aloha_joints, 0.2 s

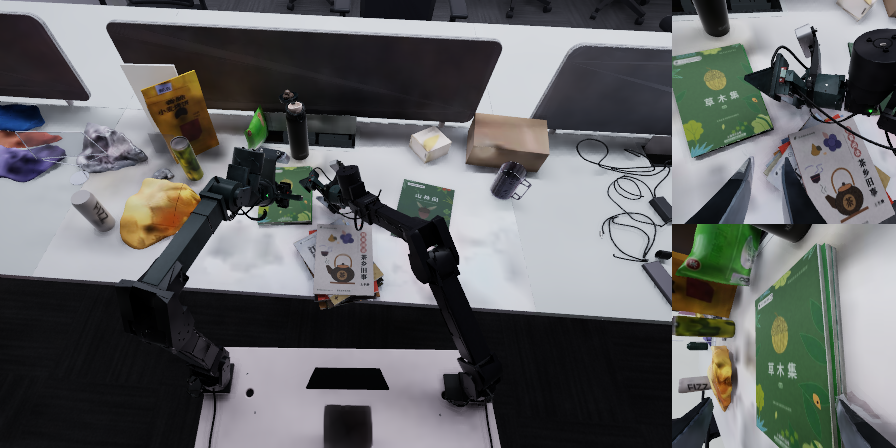R joints 32 145 113 3 -20 60, 534 119 71, 49 73 -47, 1 -55 -84, 88. L joints -17 87 80 -39 10 -4, 401 167 233, 60 -35 -72, -31 -93 19, 22. Camera -166 26 978, 54 1 -84, 3 -100 1
[-0.288, 1.524, 1.403, -0.685, 0.168, -0.076, 0.25, 0.564, 2.531, 1.964, 0.047, -0.349, 1.048, 0.99]

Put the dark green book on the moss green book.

[-0.288, 1.524, 1.403, -0.685, 0.168, -0.076, 0.25, 0.551, 2.507, 1.946, 0.014, -0.355, 1.038, 1.00]
